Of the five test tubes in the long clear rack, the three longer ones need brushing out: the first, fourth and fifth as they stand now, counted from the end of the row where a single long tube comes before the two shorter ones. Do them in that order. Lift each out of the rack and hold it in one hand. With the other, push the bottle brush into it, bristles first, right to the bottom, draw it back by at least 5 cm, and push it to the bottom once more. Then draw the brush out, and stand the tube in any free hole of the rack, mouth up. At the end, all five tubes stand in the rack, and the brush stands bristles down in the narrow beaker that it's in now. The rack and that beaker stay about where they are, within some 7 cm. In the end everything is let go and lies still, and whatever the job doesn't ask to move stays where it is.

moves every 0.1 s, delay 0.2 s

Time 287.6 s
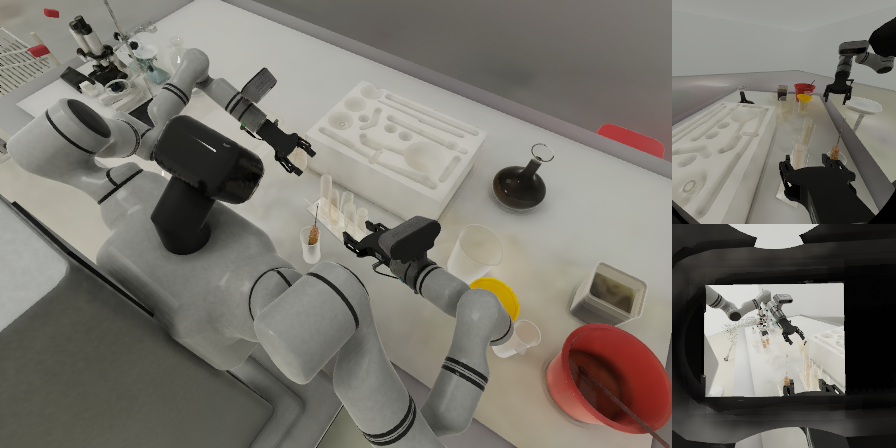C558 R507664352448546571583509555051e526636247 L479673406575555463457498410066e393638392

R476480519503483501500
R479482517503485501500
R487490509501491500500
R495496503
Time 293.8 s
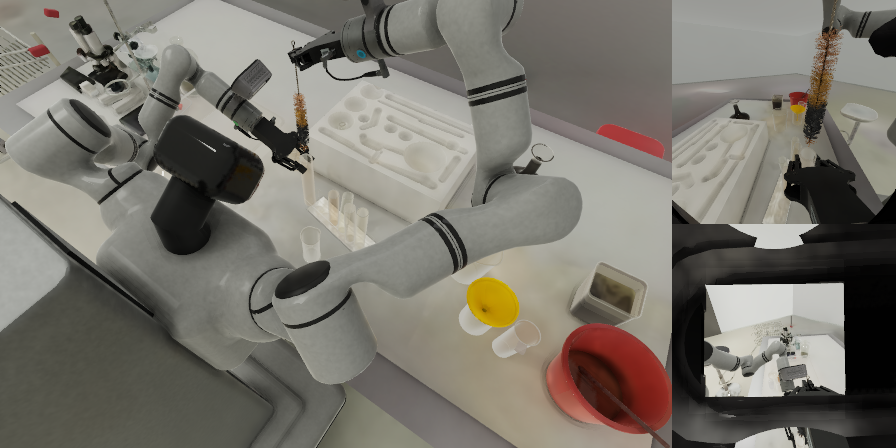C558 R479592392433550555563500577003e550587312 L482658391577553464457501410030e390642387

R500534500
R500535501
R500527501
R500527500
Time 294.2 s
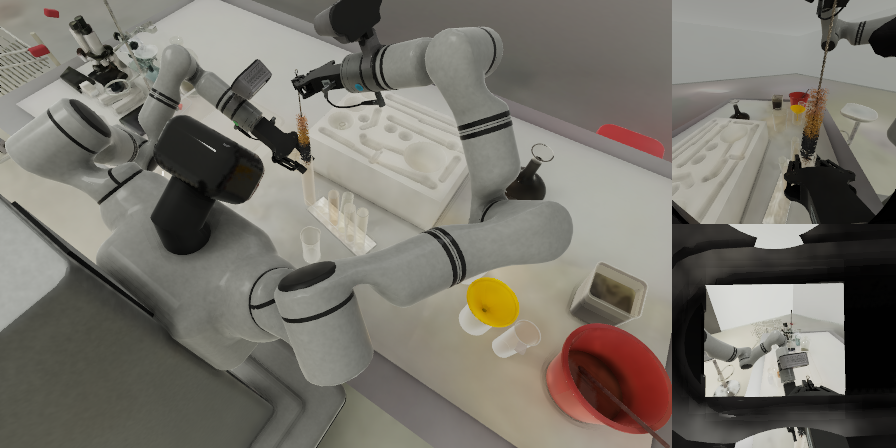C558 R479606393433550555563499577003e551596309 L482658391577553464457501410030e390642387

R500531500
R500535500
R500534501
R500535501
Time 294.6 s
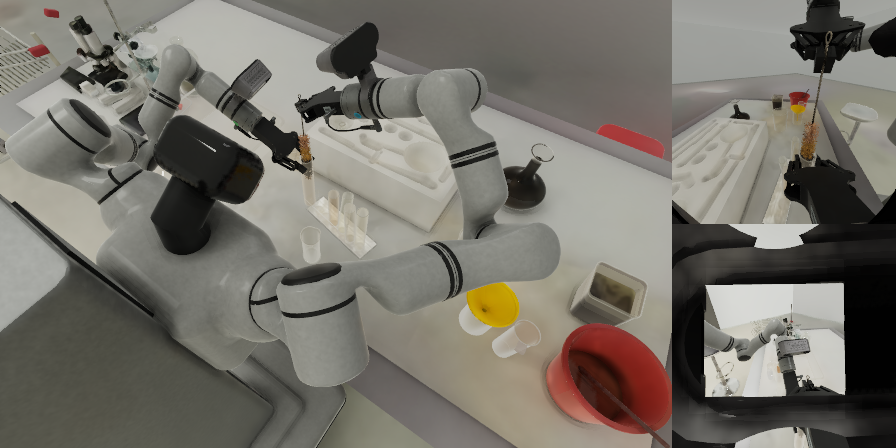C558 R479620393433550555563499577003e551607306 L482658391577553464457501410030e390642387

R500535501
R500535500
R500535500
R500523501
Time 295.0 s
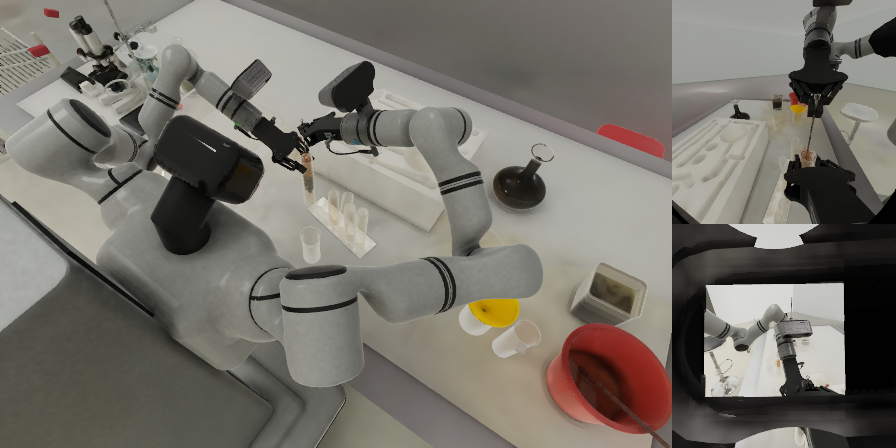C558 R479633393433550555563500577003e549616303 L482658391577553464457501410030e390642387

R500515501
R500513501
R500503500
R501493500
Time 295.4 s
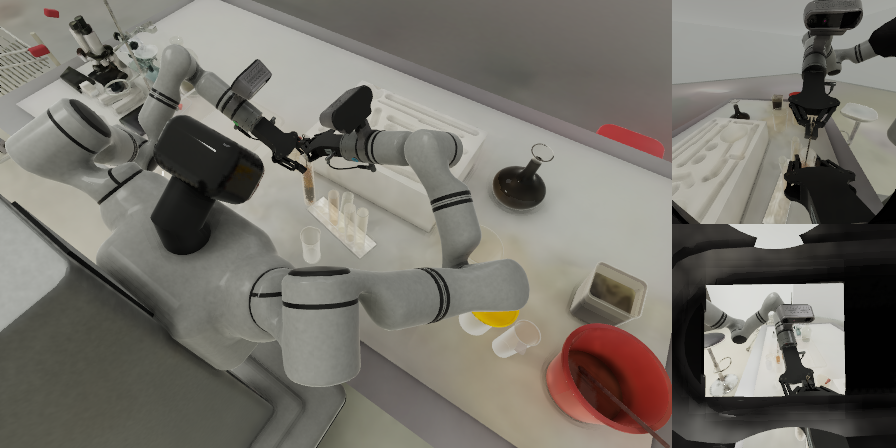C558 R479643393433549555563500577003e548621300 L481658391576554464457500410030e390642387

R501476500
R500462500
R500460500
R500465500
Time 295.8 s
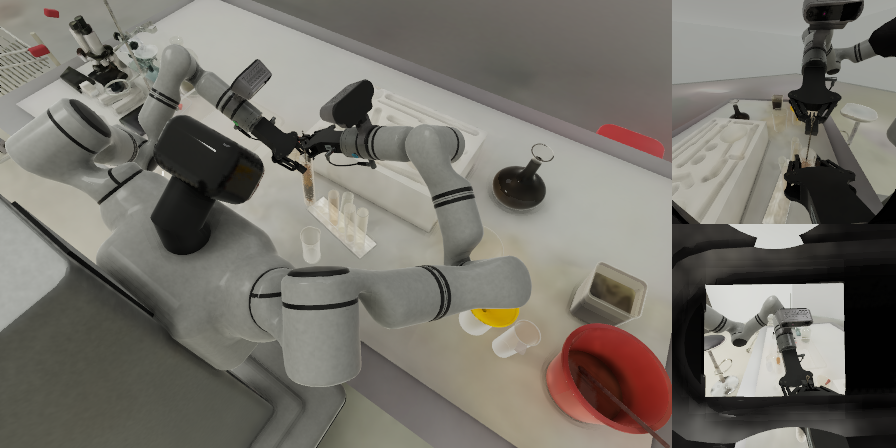C558 R479635393433550555564501577003e548618302 L482658391577553464457501410030e390642387

R501483500
R501500500
R501518500
R500528501
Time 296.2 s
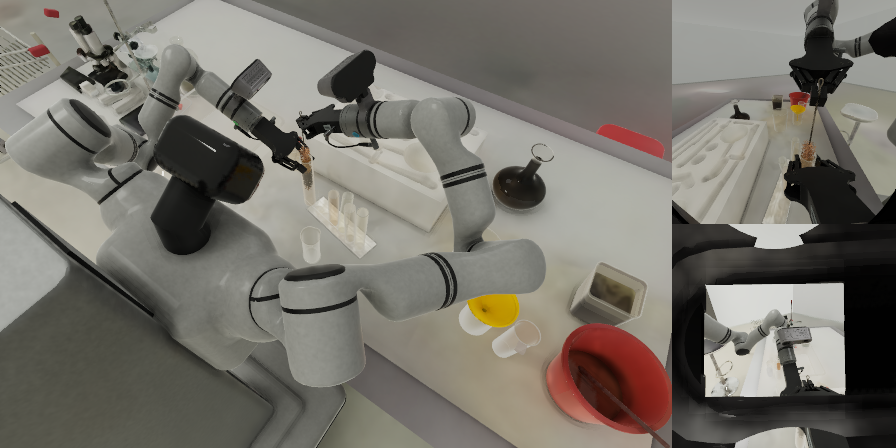C558 R479627393433550555563500577003e550613304 L482658391577553464457501410030e390642387

R500532500
R500530501
R500524501
R500517501
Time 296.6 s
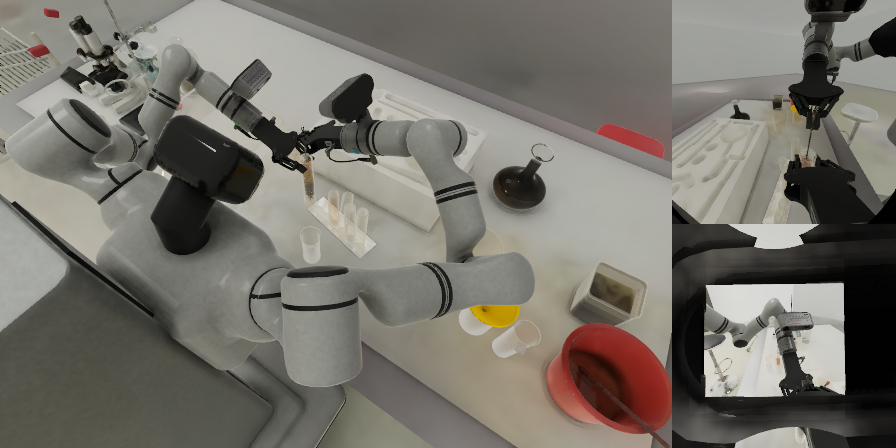C558 R479638393433550555563499578003e548619302 L482658391577553464457501410030e390642387

R500500501
R501489500 L501499499
R501471499
R501458500
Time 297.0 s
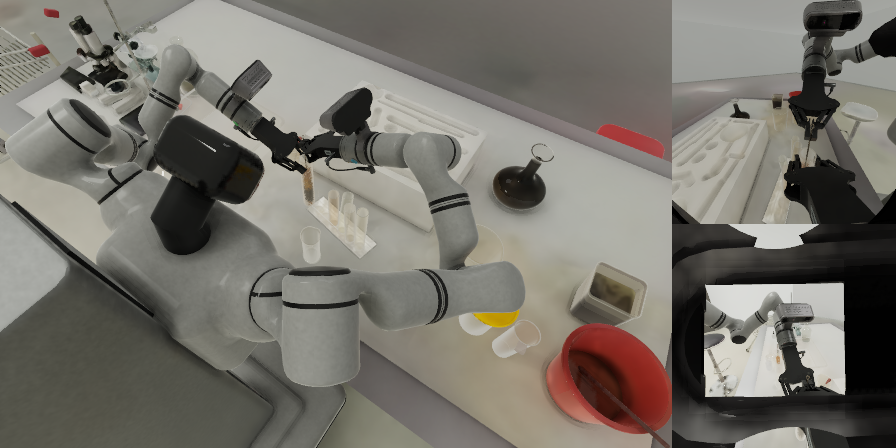C558 R479642393433550555564500577003e547622301 L482658391576553464457500410030e390642387

R501451500
R501450500
R501449500
R501449500
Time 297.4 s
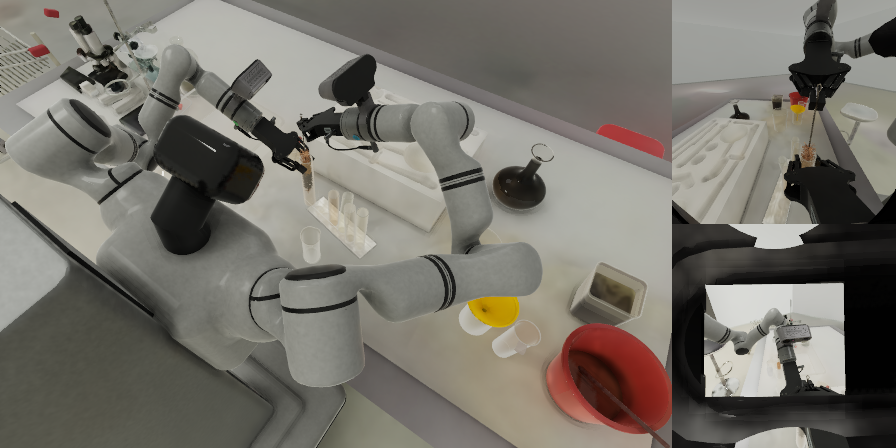C558 R479626393433550555564501577003e550612305 L482658391577553464457501410030e390642387

R500449500
R500449499
R500452499
R500454499
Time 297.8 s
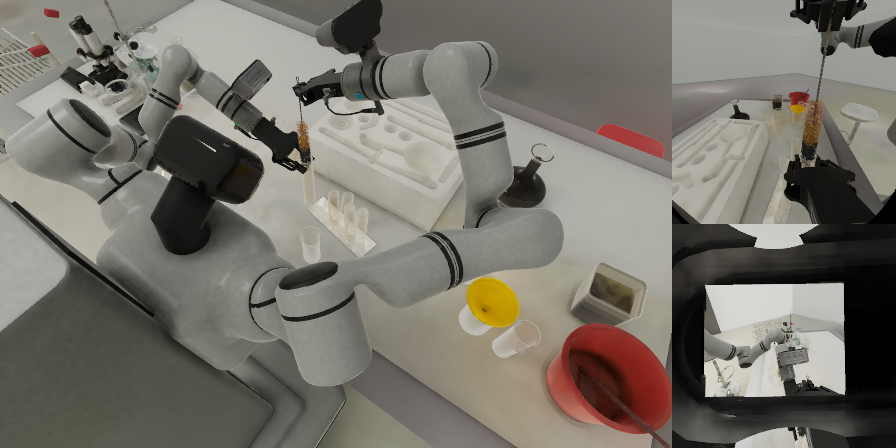C558 R479605393433550555564501577003e550598310 L482658391577553464457501410030e390642387

R500473499
R500490499
hold
hold
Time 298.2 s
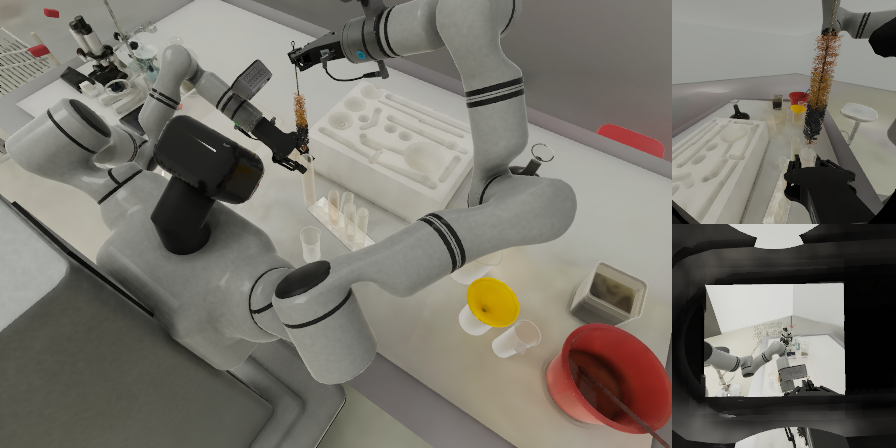C558 R479591393433550555564500577003e549587313 L482658391577553464457501410030e391642387

hold
R508499492 L508506506
R515499484 L517512512
R518500481 L523515515501500501490
R518501481 L524516516
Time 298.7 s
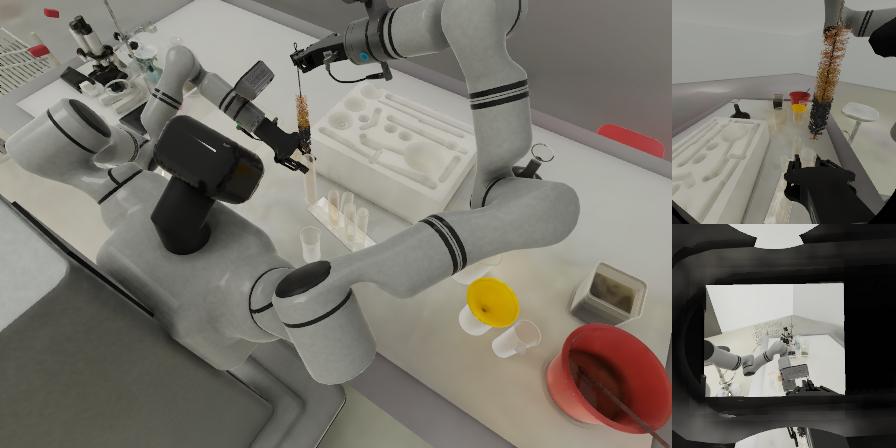C558 R481591391433550555563500577003e550588311 L484660393577553464457500410030e392642387

R513501486 L518512511
R514501485 L510515506
R517500481 L506522503
R520500479 L503526502
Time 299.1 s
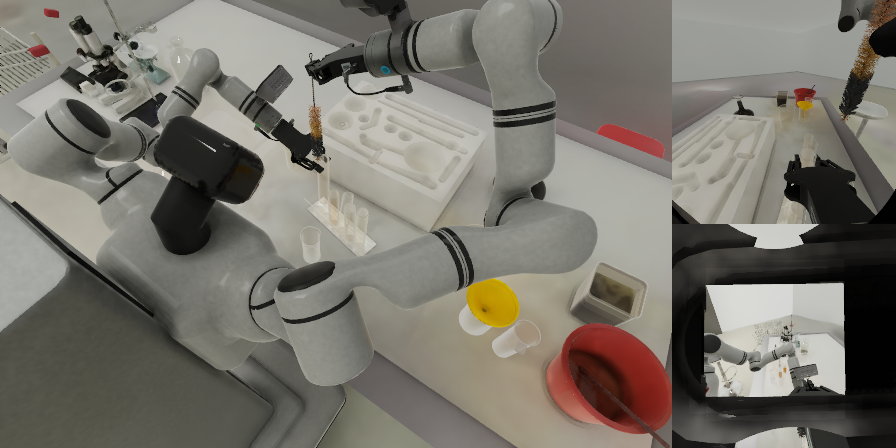C558 R487591384433550555563500577003e553589304 L491667398576554464457501410030e398641390

R520500479 L501525500
R519500479 L499527500
R519501480 L499528500
R512501489 L499523499
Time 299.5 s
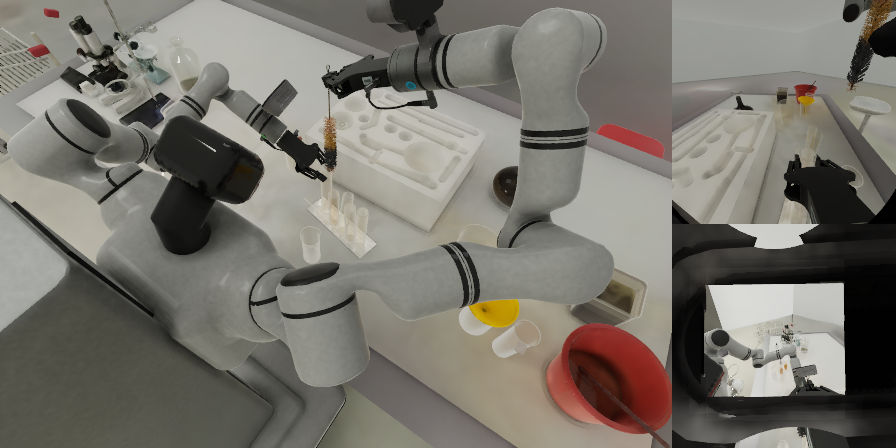C558 R494591375433550555563500577003e555590297 L493677399576554464456502410030e399642388

R504501497 L500519499
L500510500500499501514
L500503500500499501513
L500499500500500500509
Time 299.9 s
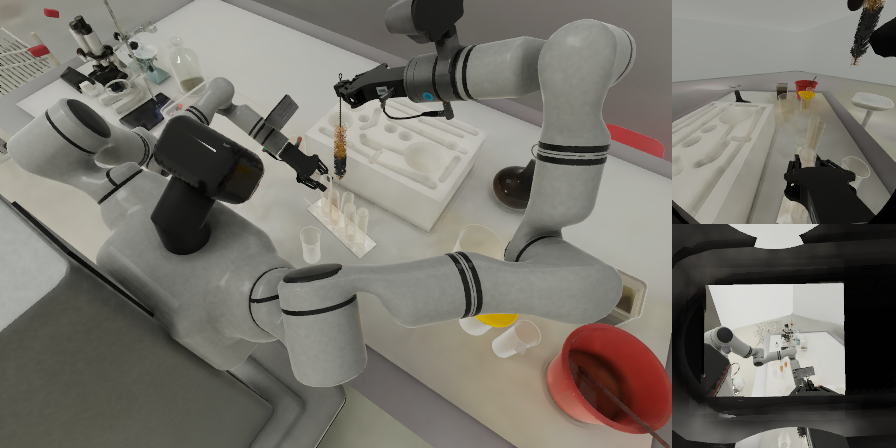C558 R498591371433550555564500577003e556591293 L492686399576554464457501410031e400644386

hold
hold
hold
hold
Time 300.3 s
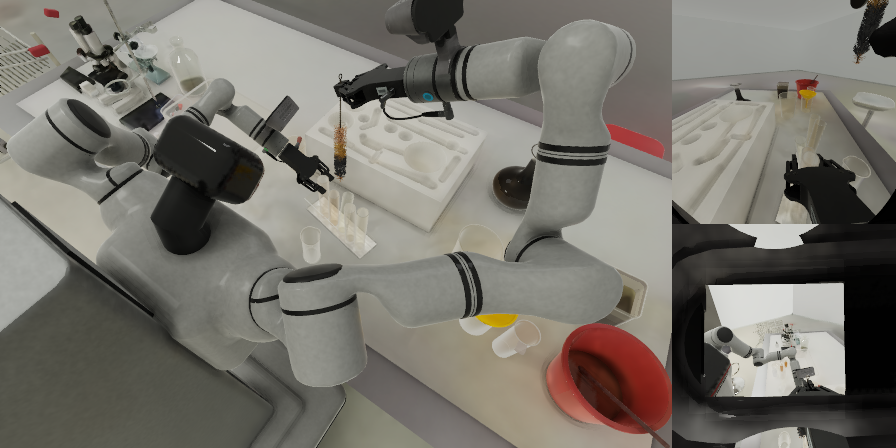C558 R498591371433550555564500577003e556591293 L492686399576555465457501410041e400644386

L498488501
L496476502
L496471499501500499507
L496473494502501498507
L500484483503501498509
L503494477503500498505
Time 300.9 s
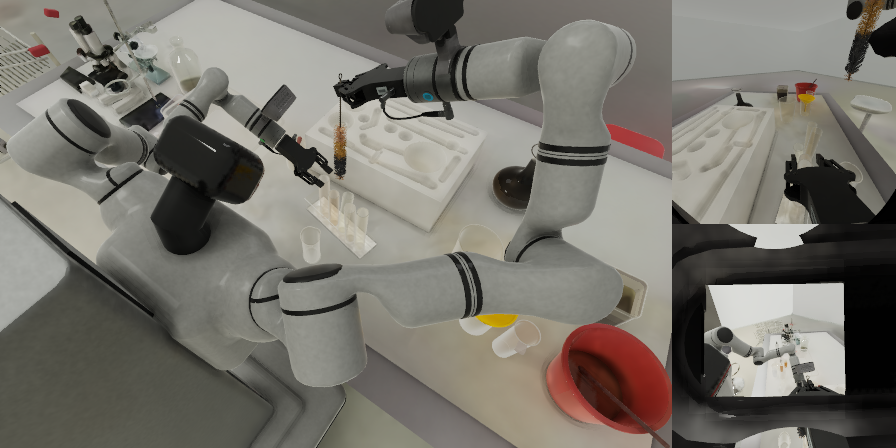C558 R498591371433550555564500577003e556591293 L491676398576554464457502410047e398644385

L504499475502500498500
L502499487
L503500490501499498500
L503500489e491503493
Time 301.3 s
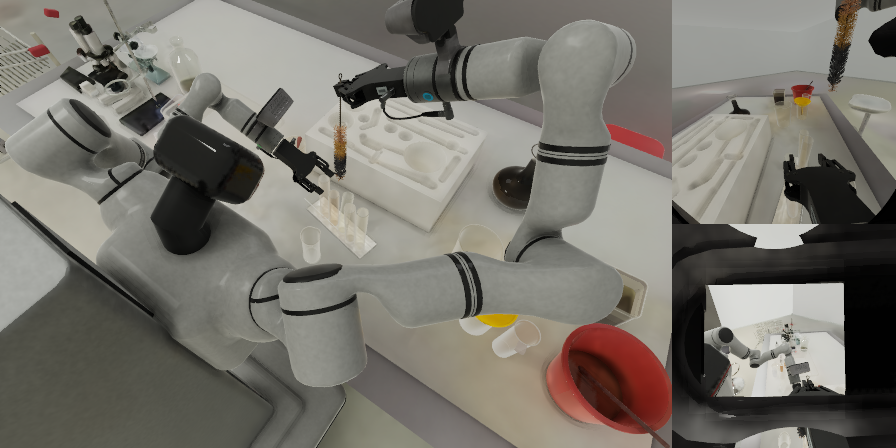C558 R498591371433550555564500577003e556591293 L492674390577554466456506410051e396647381

L502500487501500499500e490502495
L501499493
L501500494
L502500495501499499500
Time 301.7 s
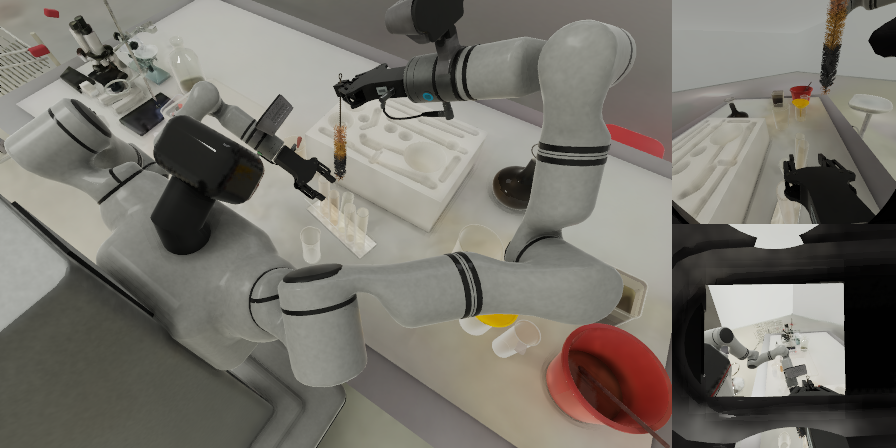C558 R498591371433550555564500577003e556591293 L493674385578553467457508410051e394649378

L502500495
L501500495e492499501
L501500496e491497503
L500500498
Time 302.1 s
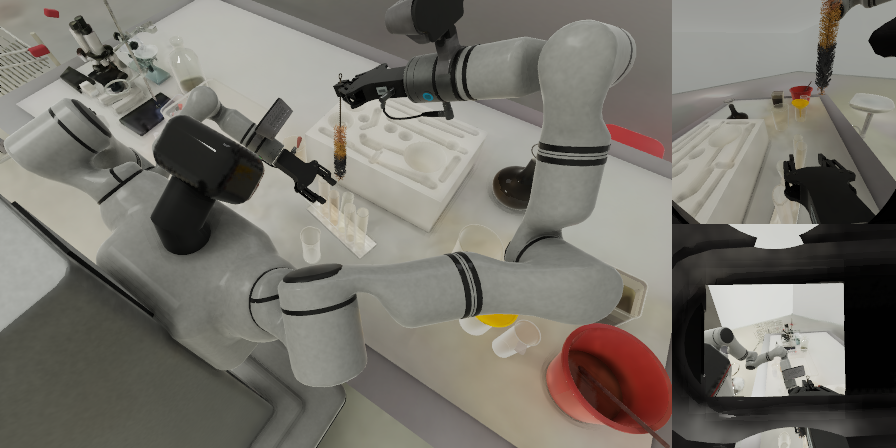C558 R498591371433550555564500577003e556591293 L494674383579553468457510410051e393649376

hold
hold
hold
hold
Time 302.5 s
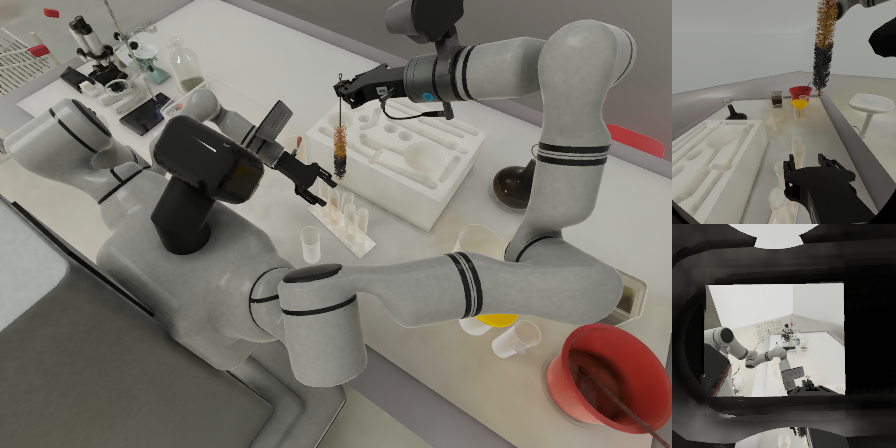C558 R498591371433550555564500577003e556591293 L494674382579553468457510410051e391649376

hold
L509507497
L517515493
L523520490500501499495
L526521490500501499495
L520515492e505499504
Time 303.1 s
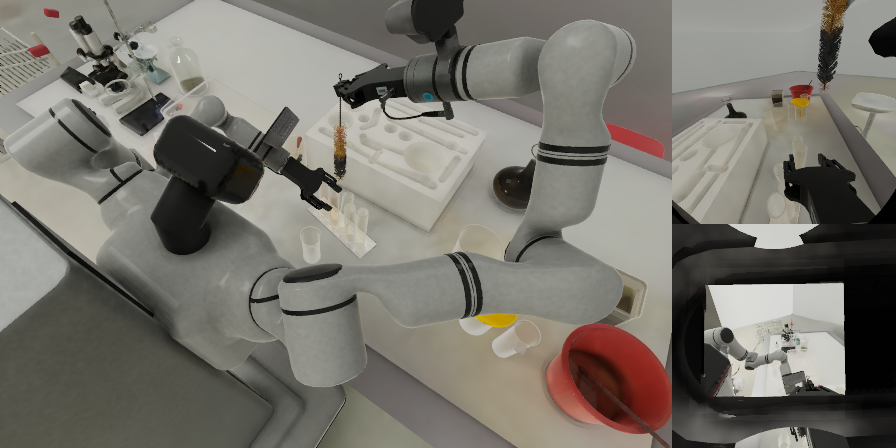C558 R498591371433550555564500577003e556591293 L498678380579553468457510410051e393650375

L516510493e500497508
L515510497
L510507498501500500472
L504501498501500500472
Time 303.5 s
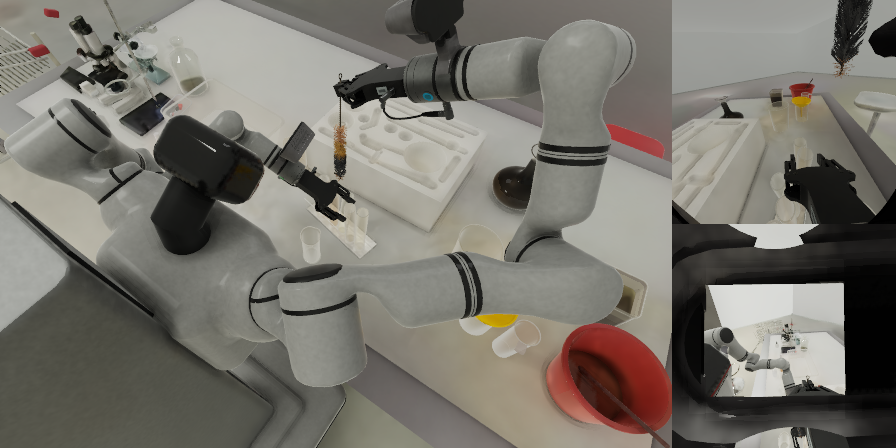C558 R498591371433550555564500577003e556591293 L506685377579552468457510410047e396650375

L500500500500500500482
L500499500500500500490
L500500500500500500490
L500500500500500500490
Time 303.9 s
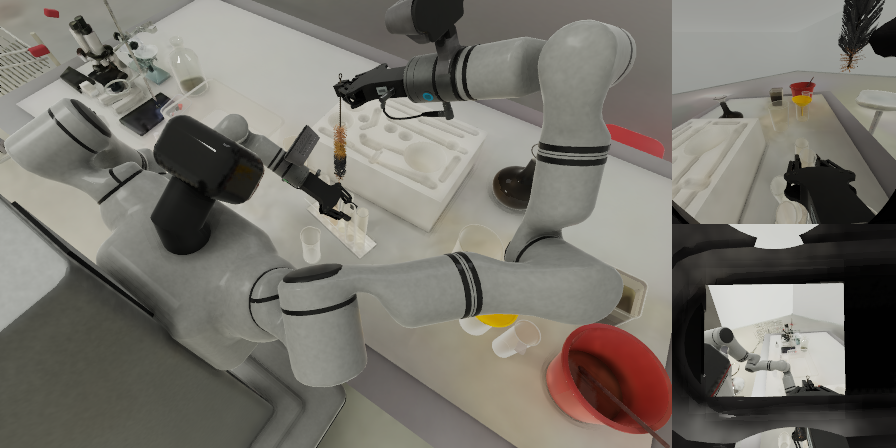C558 R498591371433550555564500577003e556591293 L508686376579553468457510410030e397650375

L499490500
L497481499
L498476499e491491516
L498476499e491489518
L498475500
L498475499
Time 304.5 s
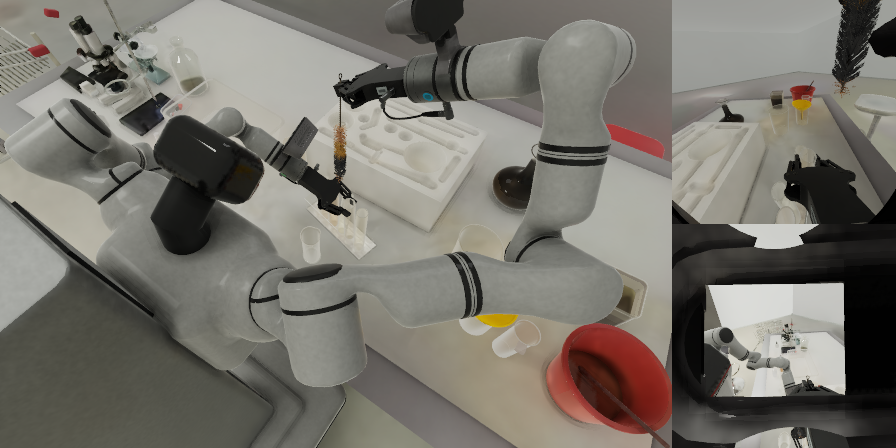C558 R498591371433550555564500577003e556591293 L507678375579552468458509410030e396649378

L494470494499501501490
L490465489496501502490
L487467487495501502490
L486472487495501503490
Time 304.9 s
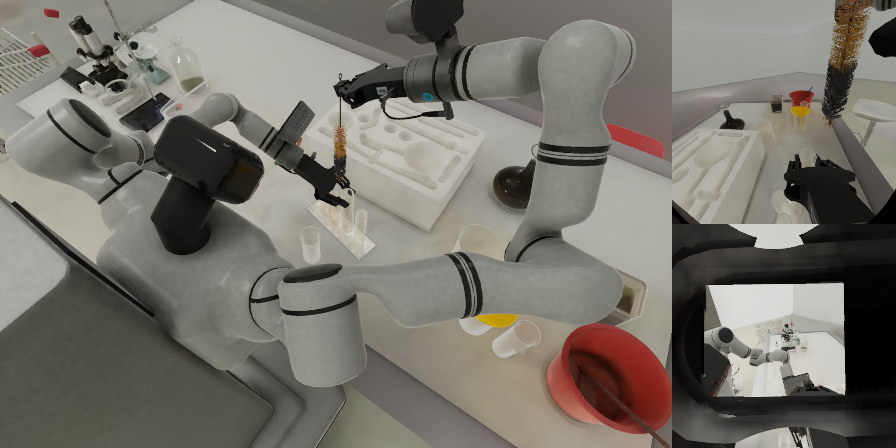C558 R498591371433550555564500577003e556591293 L505666374578552467458506410030e395645383

L491485492498501502490
L497495498
hold
hold
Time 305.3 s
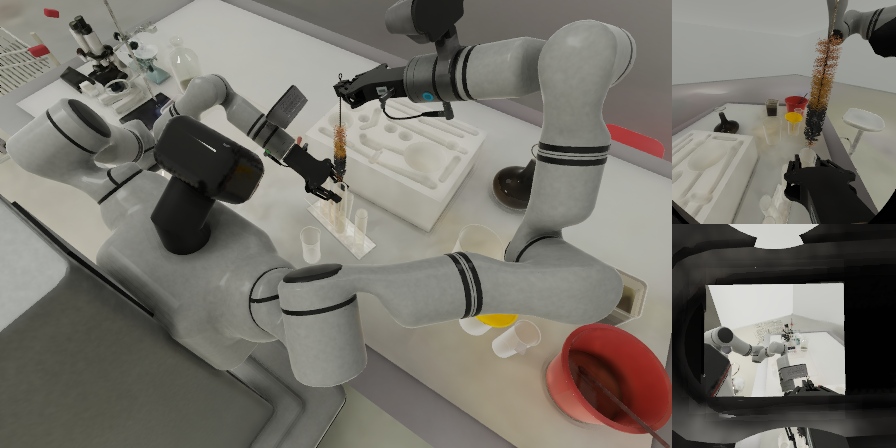C558 R498591371433550555564500577003e556591293 L501657369577553463457500410030e394642387

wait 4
R501510500
R502520501
R502529501
R501533501
R500536500
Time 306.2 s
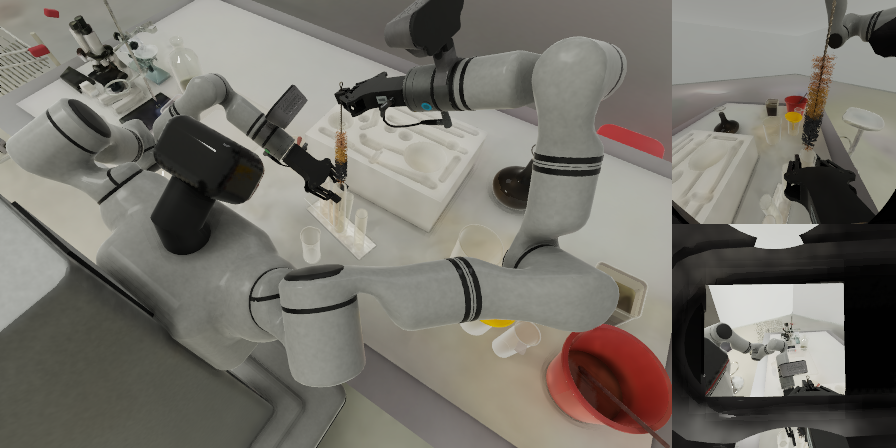C558 R498596371433550555564499577003e556595292 L501657370577553464457501410030e394642388

R500537500
R500530501
R500530501
R500534501
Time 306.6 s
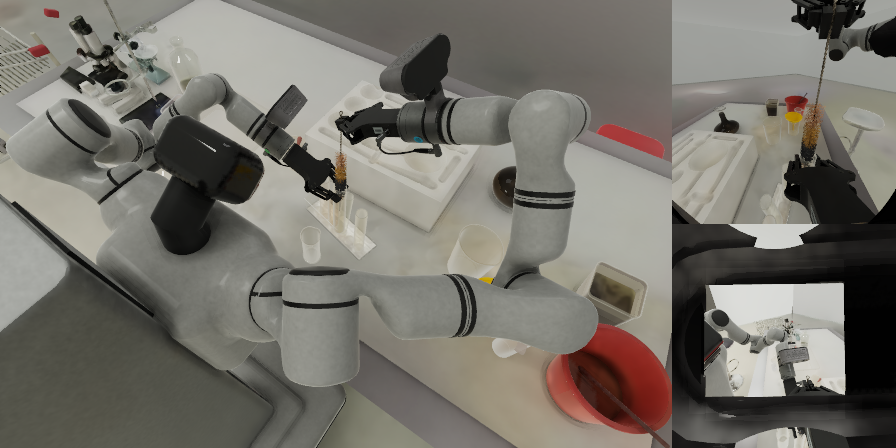C558 R499611371433550555564500577003e555607288 L501657370577553464457501410030e394642388

R501535500
R500534501
R500536501
R500535501
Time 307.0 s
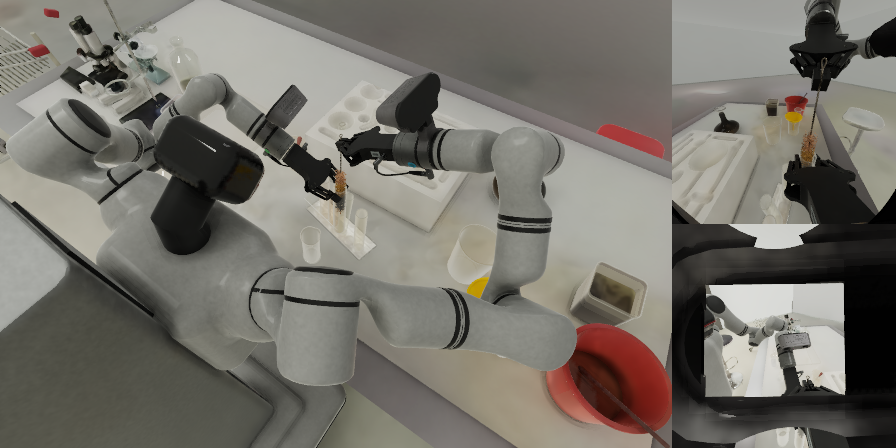C558 R498623371433550555563499577003e553615285 L501657370577553464457501410030e394642388

R500534501
R499535501
R500523501
R500514501
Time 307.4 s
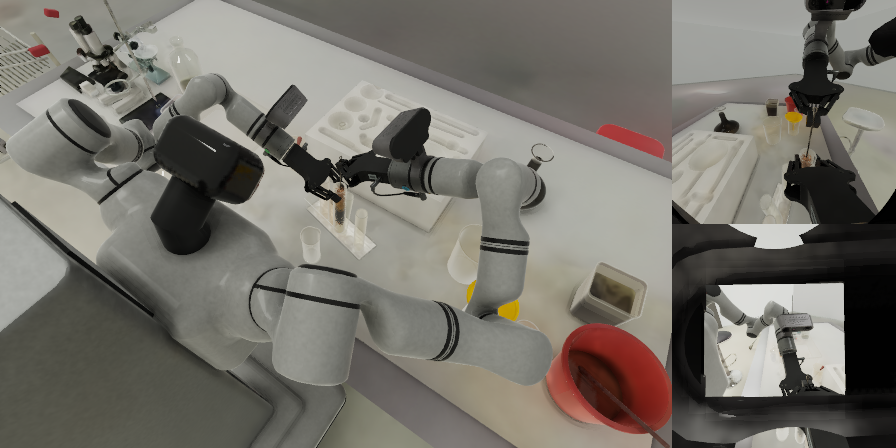C558 R498637371433550555563499577003e550623282 L501657370577553464457501410030e394642388

R499513501
R500504500
R501493500
R501476500
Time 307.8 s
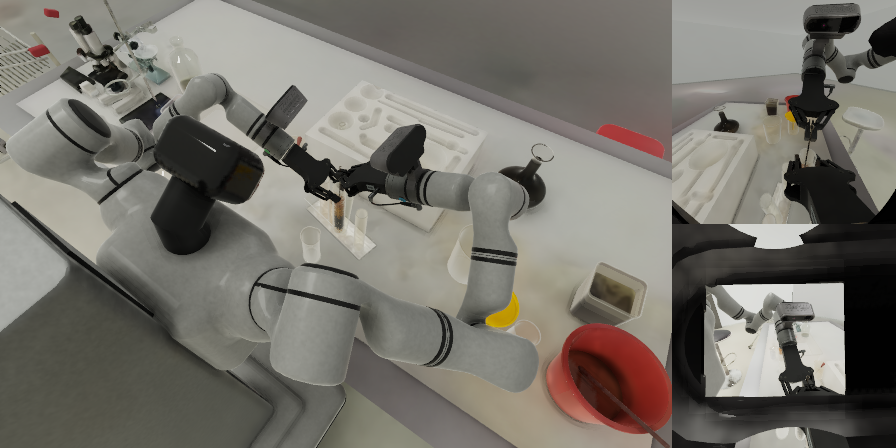C558 R498643372433549555564500577003e548626280 L501658370576553464457501410030e394642388

R500463500
R499462499
R500467499
R500486499
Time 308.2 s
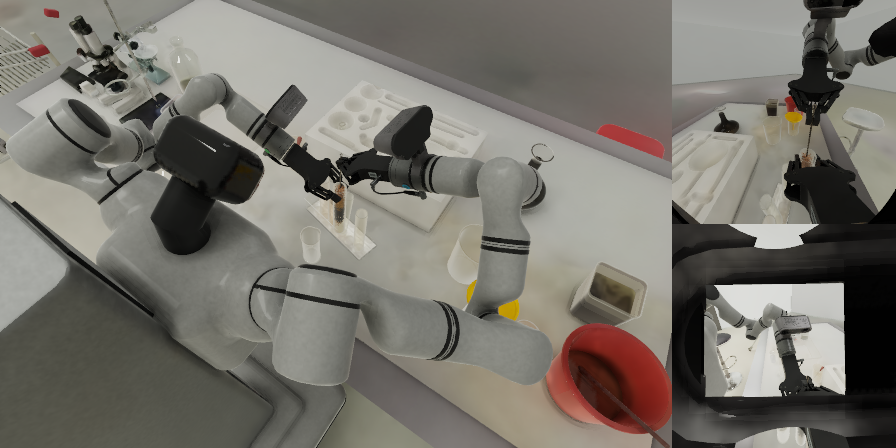C558 R499633372433549556564501577003e550622282 L501657370577553464457501410030e394642388

R500502500
R500520500
R500530500
R500533500
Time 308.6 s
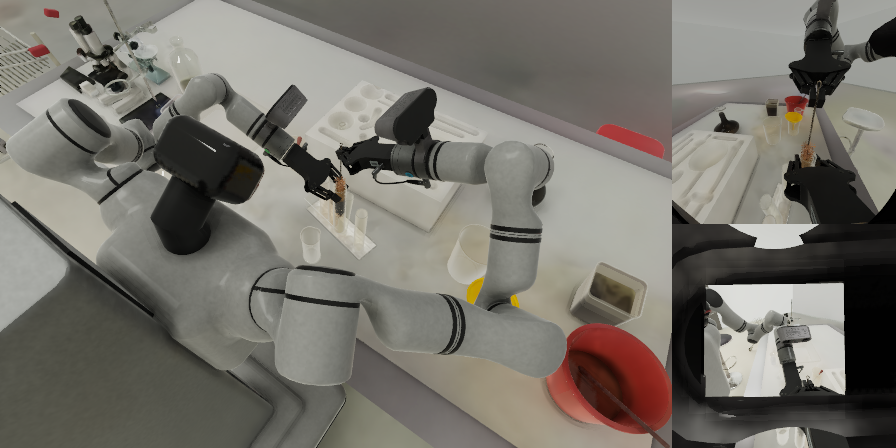C558 R498628371433550555564500577003e552618283 L501657370577553464457501410030e394642388

R499532501
R499526501
R500519501
R500501501
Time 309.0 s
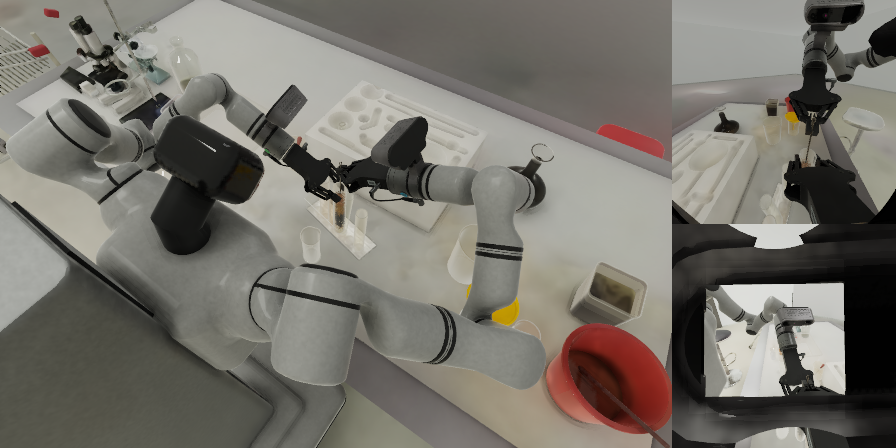C558 R498642371433550555563499577003e548625281 L501657370577553464457501410030e394642388

R500489500
R500472499
R500459499
R500453500
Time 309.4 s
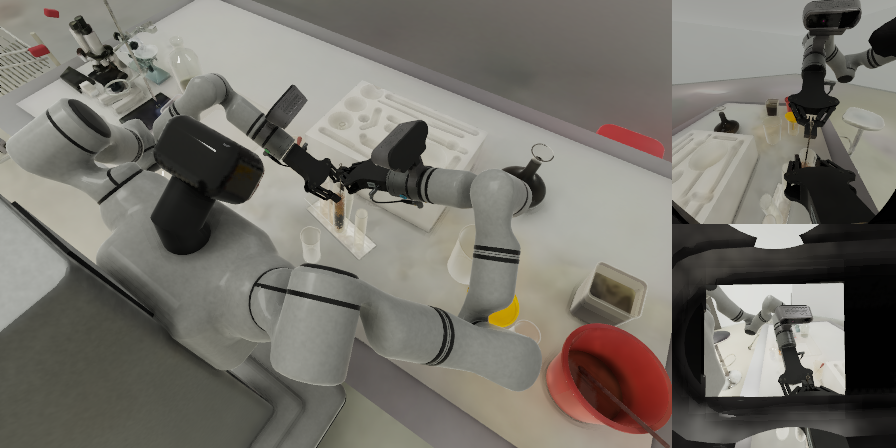C558 R499639372433549556564501577003e549625281 L501657370577553464457501410030e394642388

R500452500
R500451499
R500450499
R500450500
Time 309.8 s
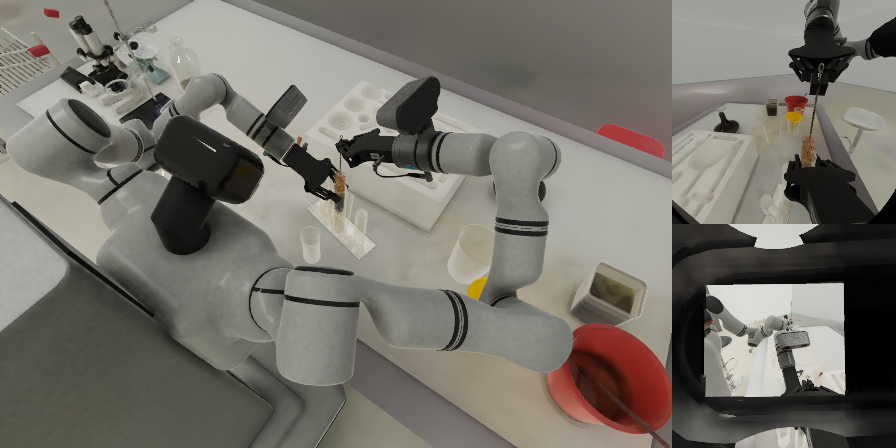C558 R498620372433549556564501577003e554613286 L501657370577553464457501410030e394642388

R500450500
R500453499
R500456499
R500475499
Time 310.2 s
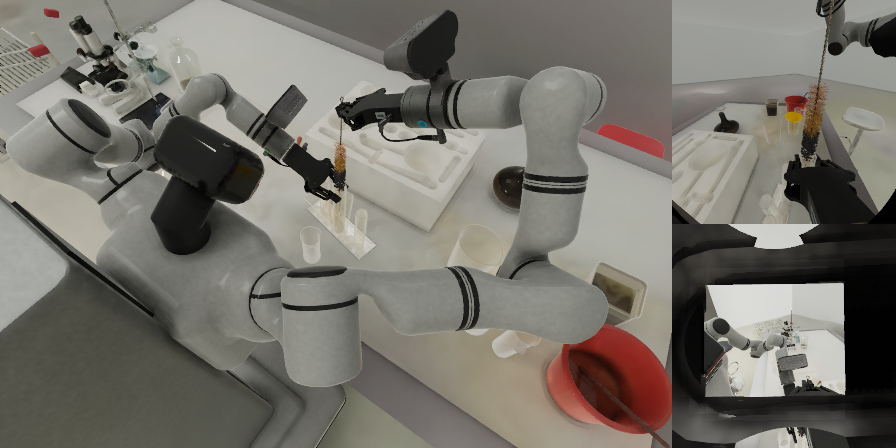C558 R499600372433549555564501577003e556598291 L501657370577553464457501410030e394642388

R499492499
hold
hold
hold
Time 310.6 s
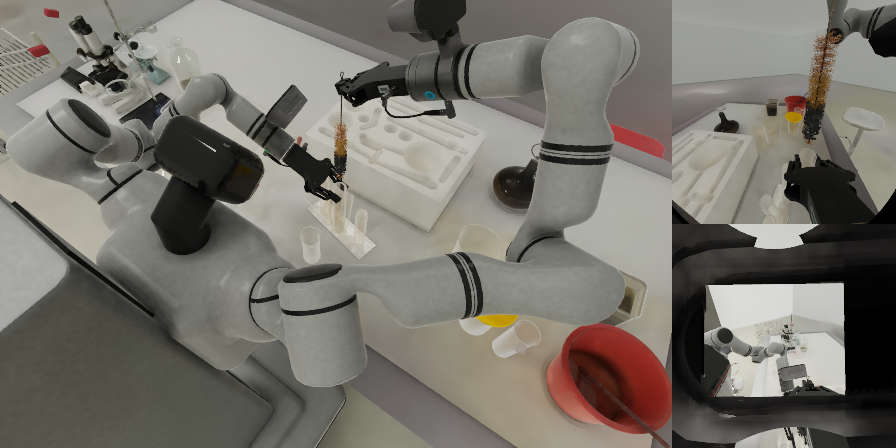C558 R498591371433549555564500577003e556590293 L501657370577553464457501410030e394642388

L492500510
L483500520499499500490
L476503528
L474504528499498501490
L474503528
